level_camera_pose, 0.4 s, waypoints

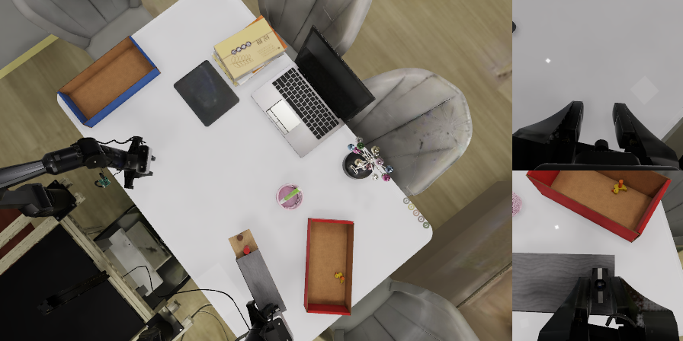R 47 910 -341, 39 88 27, 46 7 -88, 19. L -347 975 100, 39 92 -6, -15 0 -99, 32. Camera 1063, 0 100 9, 100 0 0
R512728165539588527546507412019 L413744275539592494485500401032

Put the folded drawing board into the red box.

R530722151554584512520502402000
